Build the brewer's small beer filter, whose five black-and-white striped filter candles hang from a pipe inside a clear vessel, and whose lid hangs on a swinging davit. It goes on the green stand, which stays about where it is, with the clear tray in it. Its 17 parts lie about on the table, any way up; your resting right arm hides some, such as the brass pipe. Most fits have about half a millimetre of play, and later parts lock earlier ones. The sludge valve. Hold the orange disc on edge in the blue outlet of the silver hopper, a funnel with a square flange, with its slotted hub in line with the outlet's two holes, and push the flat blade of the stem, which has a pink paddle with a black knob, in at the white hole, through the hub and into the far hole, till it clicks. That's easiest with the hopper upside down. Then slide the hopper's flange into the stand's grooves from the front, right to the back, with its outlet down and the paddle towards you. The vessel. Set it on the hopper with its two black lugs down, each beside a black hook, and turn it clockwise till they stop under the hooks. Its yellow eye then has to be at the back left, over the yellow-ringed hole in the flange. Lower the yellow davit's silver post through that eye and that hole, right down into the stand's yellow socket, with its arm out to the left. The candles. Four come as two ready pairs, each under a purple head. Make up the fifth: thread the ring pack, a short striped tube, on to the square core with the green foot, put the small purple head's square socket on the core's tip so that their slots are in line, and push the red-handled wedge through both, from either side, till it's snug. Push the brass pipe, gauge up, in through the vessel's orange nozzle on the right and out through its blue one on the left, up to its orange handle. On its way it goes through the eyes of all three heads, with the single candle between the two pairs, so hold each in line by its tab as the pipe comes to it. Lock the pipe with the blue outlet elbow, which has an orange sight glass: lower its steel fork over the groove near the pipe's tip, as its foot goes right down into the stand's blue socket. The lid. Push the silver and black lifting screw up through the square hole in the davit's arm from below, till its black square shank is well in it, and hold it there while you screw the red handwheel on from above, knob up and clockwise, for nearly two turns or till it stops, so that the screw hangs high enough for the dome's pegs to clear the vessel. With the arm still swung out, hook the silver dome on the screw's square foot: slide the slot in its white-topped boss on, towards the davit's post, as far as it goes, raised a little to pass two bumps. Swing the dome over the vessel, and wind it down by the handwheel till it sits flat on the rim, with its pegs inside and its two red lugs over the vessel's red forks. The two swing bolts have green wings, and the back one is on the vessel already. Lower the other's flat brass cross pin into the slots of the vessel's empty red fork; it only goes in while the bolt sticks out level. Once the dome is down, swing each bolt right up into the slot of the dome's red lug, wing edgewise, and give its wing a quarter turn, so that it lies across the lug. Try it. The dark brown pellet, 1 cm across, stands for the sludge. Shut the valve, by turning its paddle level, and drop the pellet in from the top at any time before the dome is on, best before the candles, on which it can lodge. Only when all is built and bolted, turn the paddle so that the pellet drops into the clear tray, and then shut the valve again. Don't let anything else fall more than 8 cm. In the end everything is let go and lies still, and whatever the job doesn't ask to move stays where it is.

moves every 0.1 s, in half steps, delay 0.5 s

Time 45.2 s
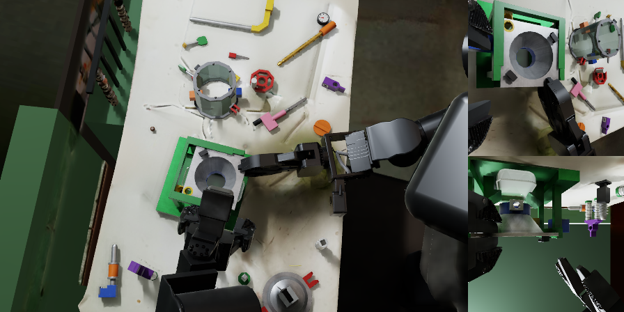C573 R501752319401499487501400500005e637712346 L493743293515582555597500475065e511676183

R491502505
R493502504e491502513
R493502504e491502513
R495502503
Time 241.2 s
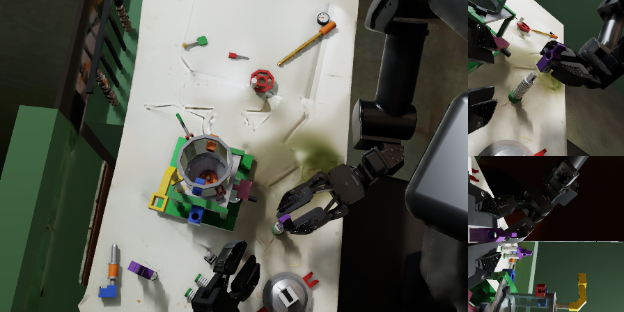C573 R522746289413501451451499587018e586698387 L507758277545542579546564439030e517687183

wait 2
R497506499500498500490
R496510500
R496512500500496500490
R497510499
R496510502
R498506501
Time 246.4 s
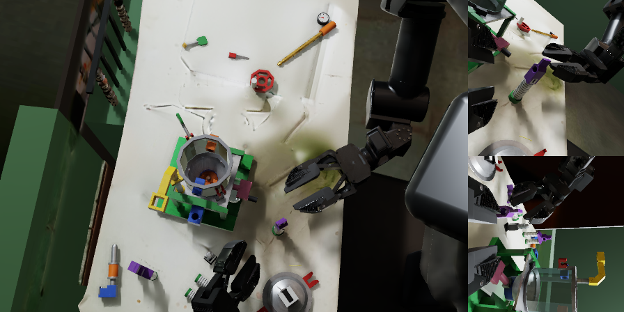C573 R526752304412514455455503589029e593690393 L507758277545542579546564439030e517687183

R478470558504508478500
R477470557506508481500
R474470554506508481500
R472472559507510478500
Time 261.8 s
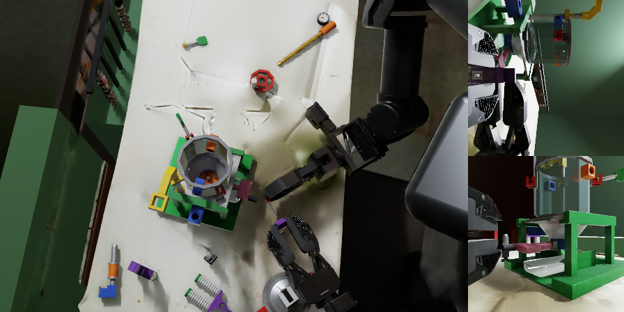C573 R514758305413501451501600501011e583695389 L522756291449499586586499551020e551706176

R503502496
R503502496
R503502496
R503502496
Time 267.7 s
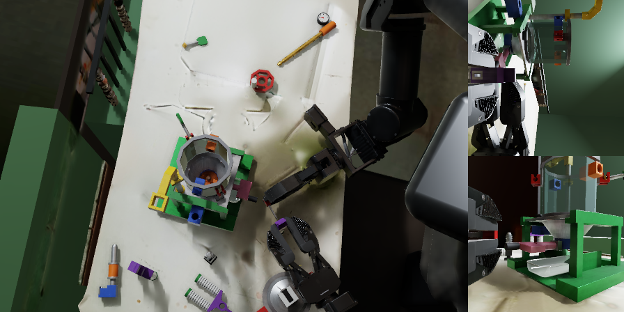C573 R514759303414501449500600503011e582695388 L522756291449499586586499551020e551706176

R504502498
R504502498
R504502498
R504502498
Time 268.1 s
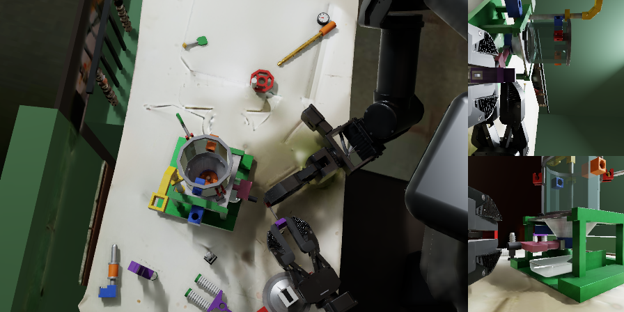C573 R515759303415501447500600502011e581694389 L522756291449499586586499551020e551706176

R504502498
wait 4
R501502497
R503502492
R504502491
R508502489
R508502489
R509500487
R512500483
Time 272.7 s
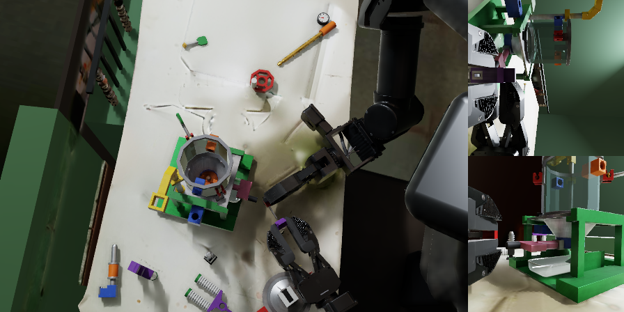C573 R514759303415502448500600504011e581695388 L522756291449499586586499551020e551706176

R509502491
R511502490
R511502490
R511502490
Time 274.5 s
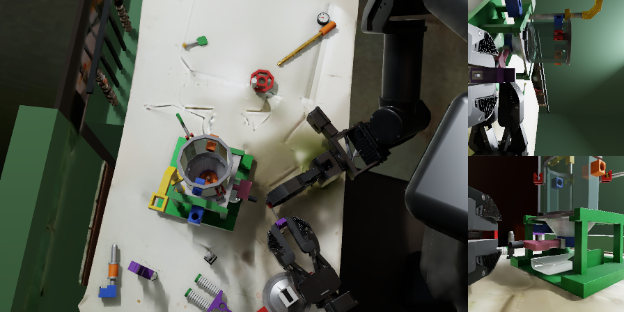C573 R516759302413502451501600503011e582696387 L522756291450499586586499550020e551706176

R500500500500500500490
hold
hold
hold
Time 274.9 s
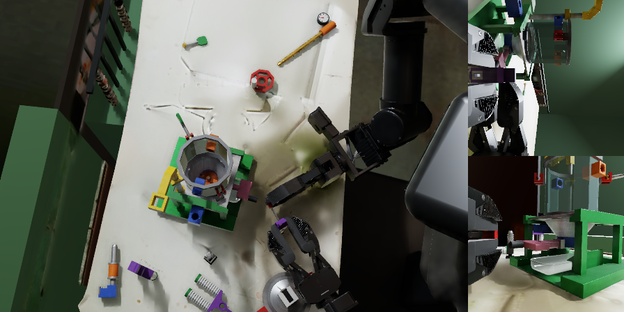C573 R516759302413502451500600504011e582697387 L522756291449499586586499551020e551706176

hold
R503500496
R504500494
R504500494
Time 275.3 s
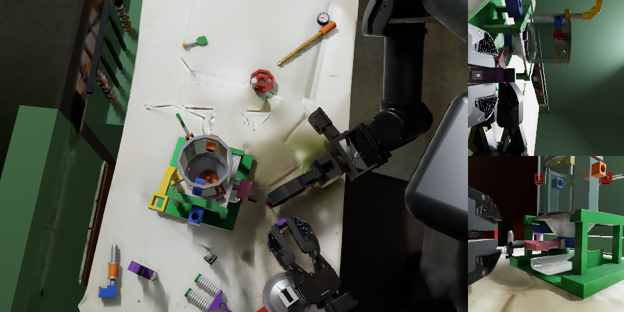C573 R516759302412502452500600504011e582697387 L522756291449499586586499551020e551705176

R504500495
R504500495
R504500494
R504500494
R504500495
R504500495
R504500494
R504500494
R504500495
R504500495
R504500494
R504500494
R504500495
R504502494499496498490
R505502493497492499490
R504502491497490499490
R505502493497490499490
R507502492497488499490
R507502492497488499490
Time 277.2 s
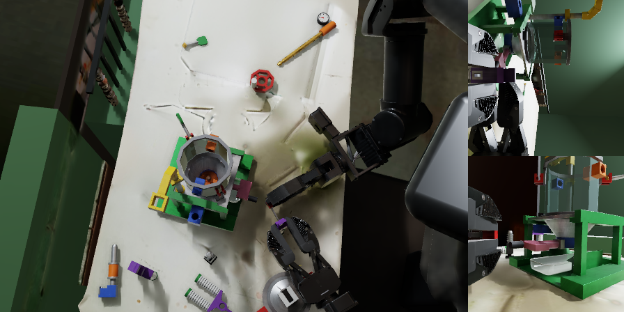C573 R516759302413502452500600505011e582697387 L522756291449499586586499551020e551706176

R510502488499492498490
R512502487499494498490
R512502487498494496490
R512502487
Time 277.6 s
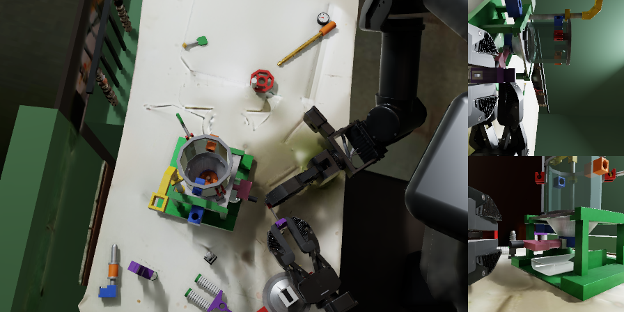C573 R515759302415502447500600503011e581695388 L522756291450499586586499550020e551706176

R512502489
R514502488
R514502488
R512502489
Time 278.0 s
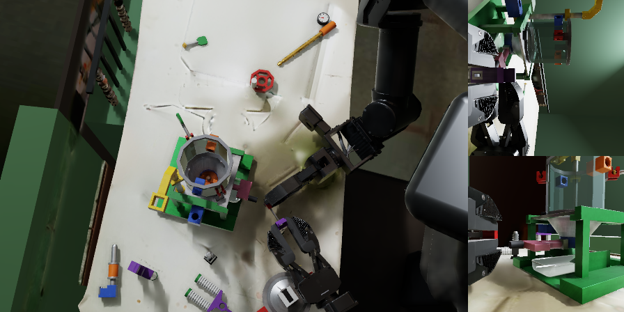C573 R515759302417502444500600503011e580694389 L522756291450499586586499550020e551706176

R512502489
R514502488
R511502490
R509502491
R512504487
R512504485
R515504481
R518502478
R520502477
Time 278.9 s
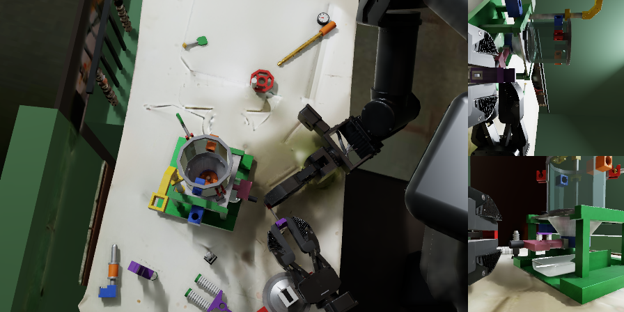C573 R515759302418502443501600503011e580693389 L522756291450499586586499550020e551706176

R520502474496496497490
R500500500500500500490
hold
hold
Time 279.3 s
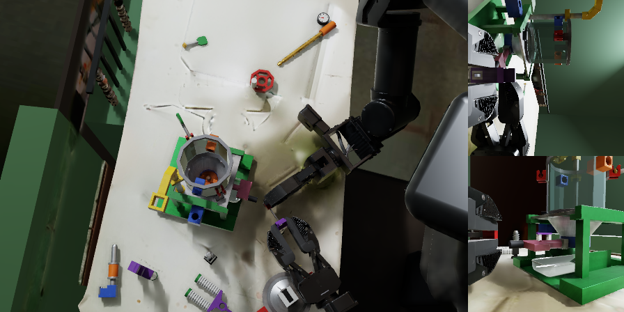C573 R515759301417502444500600504011e580693389 L522756291449499586586499551020e551706176

hold
hold
hold
hold
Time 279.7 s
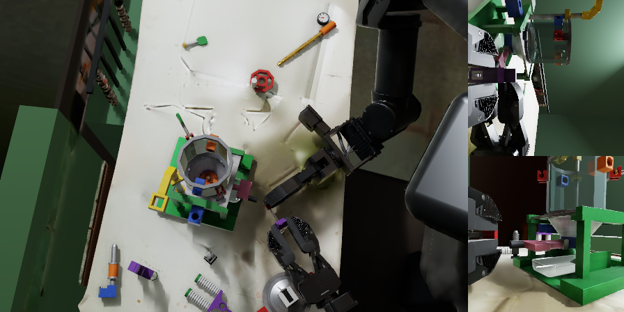C573 R515760301417502444500600504011e580694388 L522756291449499586586499550020e551706176

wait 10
R502500499500504500490
R504500500500510500490
R505502497497512499490
R507502496496512497490
R506500495496510497490
R508500494497510499490
R510500488497506499490
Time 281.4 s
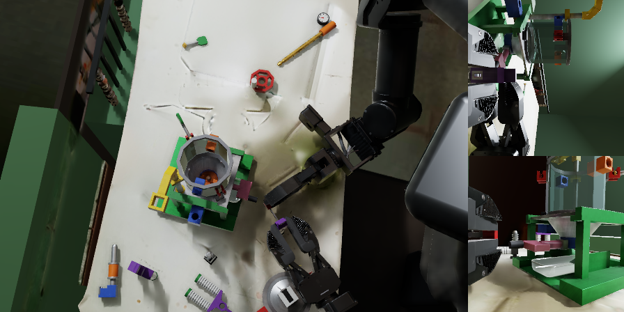C573 R515759302416502445500600504011e580694388 L522756291449499586586499551020e551706176

R510500484
R510500484
R510500484
R510500484
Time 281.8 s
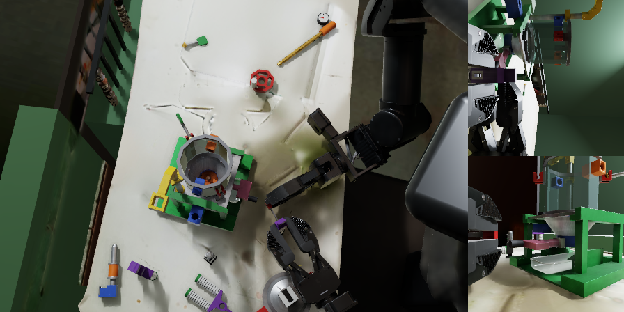C573 R516760302412502452501600504011e582697386 L522756291449499586586499551020e551706176

R510500484
R510500484
R510500484
R510500484
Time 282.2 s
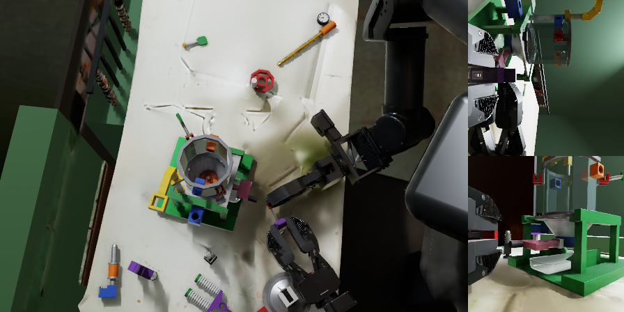C573 R516759302411502455500600504011e583699385 L522756291449499586586499551020e551706176

R510500484
R506500486
R504500487
R503500487
R502500490
R502500490
R501500488
R503500485
R507500483
R510500479
R511500478 L503500501
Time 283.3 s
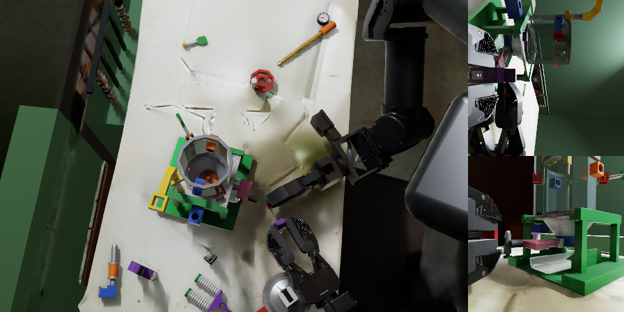C573 R516760302411502455501600503011e583699385 L522756291449499586586499551020e551706176

R515500477 L504500503
R516500474 L504500503
R517500471495498498490 L504500503
R500500500500500500490 L504500503
L504500503
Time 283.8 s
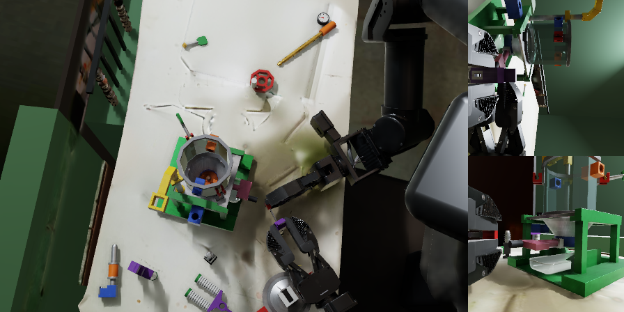C573 R515760302411502455500600504011e583699385 L522756291449499586586499551020e551706176

L504500503
L504500500
hold
R504500494
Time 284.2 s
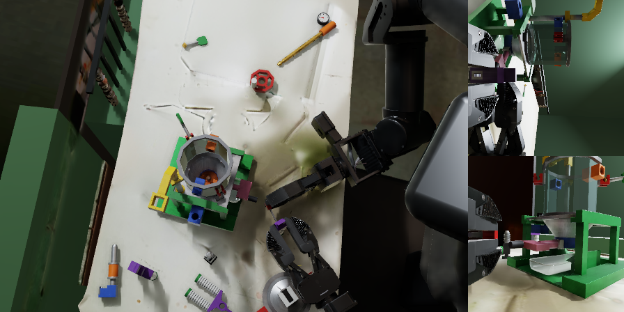C573 R515759301410502456500600505011e583700384 L522756291449499586586499551020e551706176

R506500490
R507500487
R510502484
R514502479
R514502479
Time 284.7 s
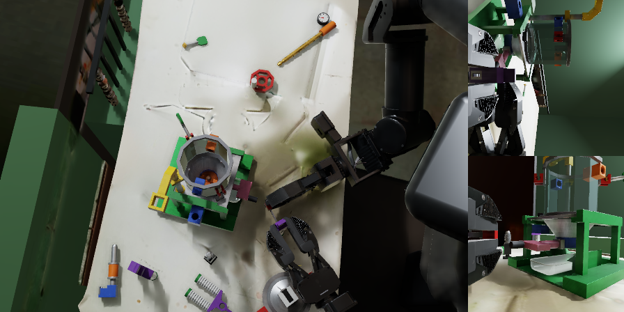C573 R515759301410502456500600505011e583699384 L522756291449499586586499551020e551706176

R512502480
R512502480
R512502480
R512502480
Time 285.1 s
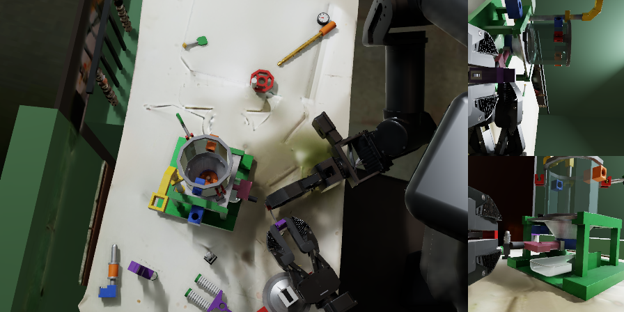C573 R515759301410502456499600506011e583700384 L522756291449499586586499551020e551706176

R512502480
R512502480
R512502480
R512502480
R512502480
R512502480
R512502480
R512502480
R512502480
R512502480
R511502478496494497490
R511502477494490496490
R510504475494486496490 L504500503
R511502477494484496490 L504500503
R512502476494484496490 L504500503
R514502475495484496490 L502500504
R514502475495484496490 L502500504
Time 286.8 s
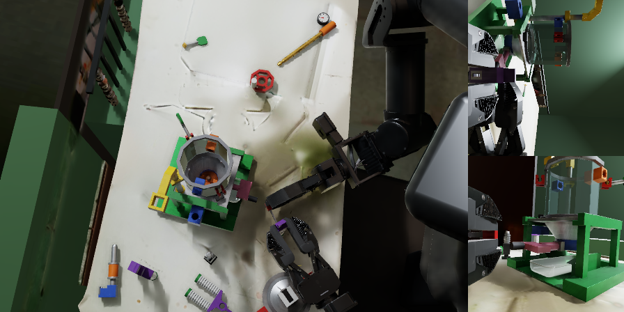C573 R515759301410501456499600506011e583700384 L522756291449499586586498551020e551705176

R515502472493484495490 L502500504
R515502472493484495490 L502500504
R515502472494484496490 L502500504
R519502470494484496490 L502500504
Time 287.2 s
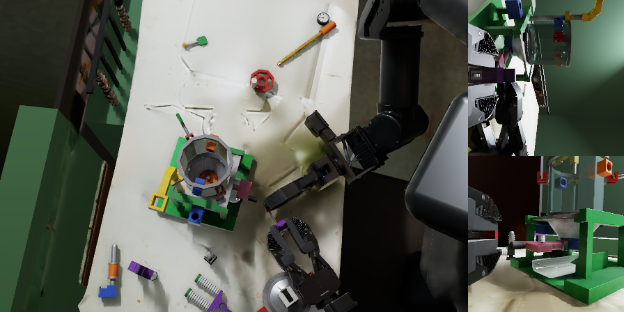C573 R515759300413501451499600505011e581698385 L522756291449499586586499551020e551705175

R521502471494486496490
R525500469495490496490
R527500466495492496490
R528500468495492496490
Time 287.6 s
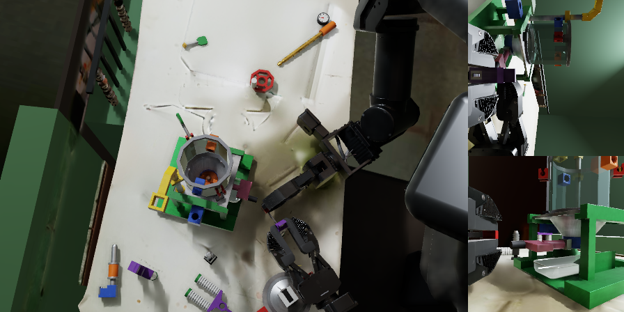C573 R514760299417502444500600503011e579695387 L522756291449499586586498551020e551705175

R527500469495492496490
R527502469495494496490
R528502470494494496490 L496500502
R528502470494494496490 L496500502
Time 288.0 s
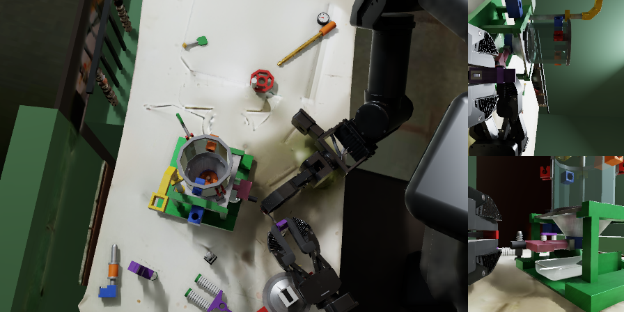C573 R513760298420502440500600503011e577694388 L522756291449499586586499551020e551705175

R526502471494494496490 L496500502
R524502472495494496490 L494500501
R523502475495494496490 L494500501
R523500475495494496490 L492500502
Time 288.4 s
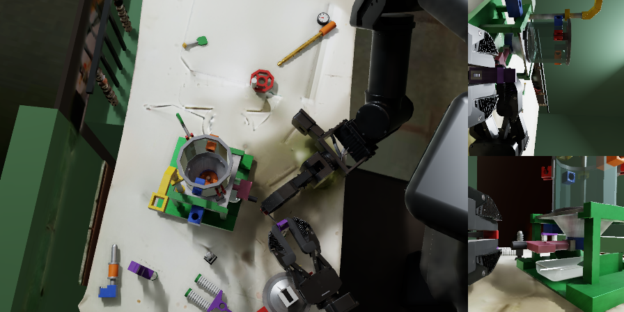C573 R513760298420502440500600503011e577694388 L523756291450499586586498550020e551705175

R521500476495494496490 L492500502
R521500476495494496490 L492500502
R521500476495494496490 L492500502
R522500477495494496490 L492500502
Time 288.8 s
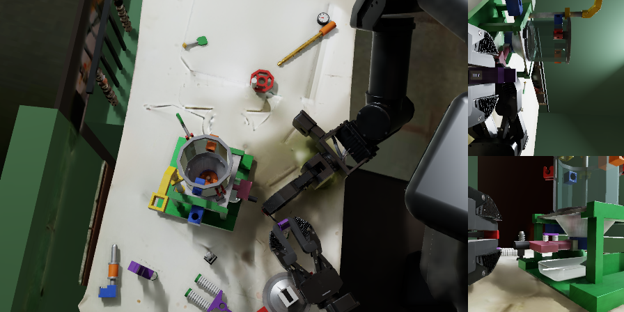C573 R514760297420501440499600503011e577694387 L523756291450499587587498550020e551705175

R522500477494494496490 L492500502
R522500477494494496490 L492500502
R520500478496494497490 L491500500
R519500479496494497490 L491500500
R519500479495496496490 L491500500
R517502480495496496490 L491500500
R515502481496496497490 L491500500
R516502478496496497490 L491500500
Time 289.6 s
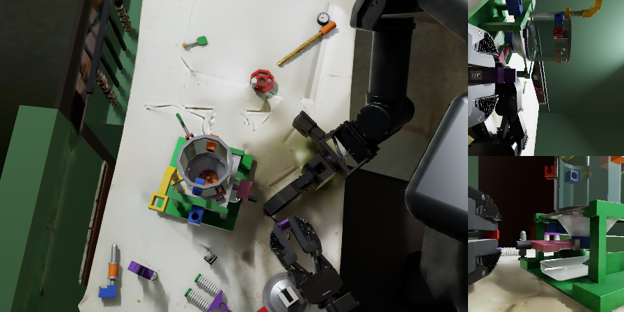C573 R514760297420502440500600503011e577694387 L523756291450499587587498550020e551705175

R518502478496496497490 L491500500
R520502474496496497490 L491500500
R521500471495494496490 L491500500
R523500470495494496490 L491500500
R525502469494494496490 L491500500
R527500469494494496490 L491500500
R526502471495496496490 L491500500
R520500478 L491498500
R521500476 L491498500
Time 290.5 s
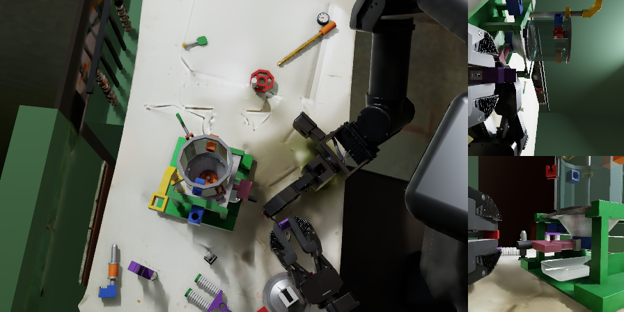C573 R514760296420502440500600503011e577695387 L523756291450499587587498550020e551705175

R522498473496496497490 L489496501
R524498472495494498490 L489496501
R525498469495494498490 L491496500
R525498469495494498490 L491496500
